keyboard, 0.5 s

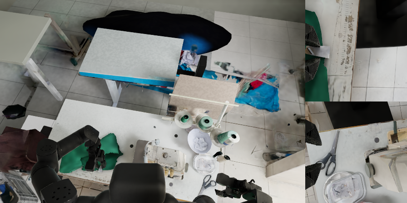R 356 1187 93, -28 95 12, 38 0 92, 36. L -340 1366 223, -3 94 -34, -100 0 9, 22. Camera 1401, 0 89 46, 100 0 0

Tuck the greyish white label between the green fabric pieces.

R> x1 L> d1 r3 q3 x5
